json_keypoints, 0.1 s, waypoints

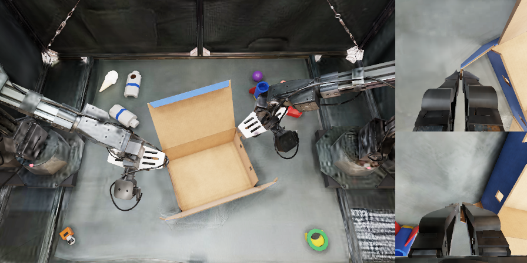R 71 -168 66, 4 7 -100, -55 84 4, 2. L -37 152 65, 7 -6 -100, -13 -99 5, 2. Camera -295 -15 828, 43 2 -90, 1 -100 -2
{"right": {"points": [66.7, -175.6, 185.4, 77.4, -176.9, 65.3, 65.1, -158.1, 66.1]}, "left": {"points": [-44.8, 159.7, 184.2, -38.2, 141.6, 65.2, -35.4, 163.3, 64.1]}}

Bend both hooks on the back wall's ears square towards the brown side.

{"right": {"points": [50.2, -168.1, 183.2, 64.8, -174.4, 63.8, 58.3, -155.5, 63.7]}, "left": {"points": [-55.7, 142.6, 182.2, -42.0, 133.8, 62.9, -45.2, 153.5, 62.8]}}
